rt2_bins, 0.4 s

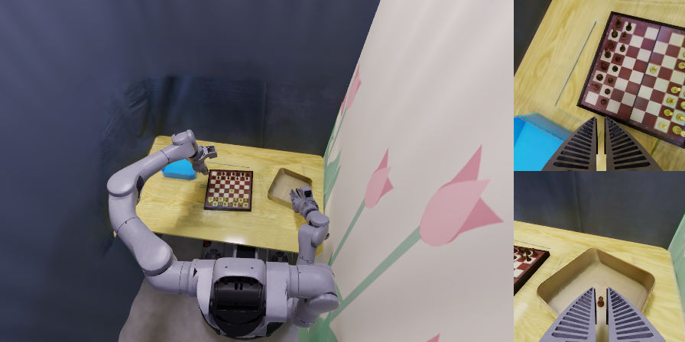R 518 -233 94, 79 18 -59, 22 -98 0, 16. L 612 214 99, 19 -12 -97, -93 -33 -14, 11. Camera -187 -29 1333, 55 -1 -83, 2 -100 3

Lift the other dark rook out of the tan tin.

0 148 132 107 125 141 128 219 128 128 128 128 128 128 227
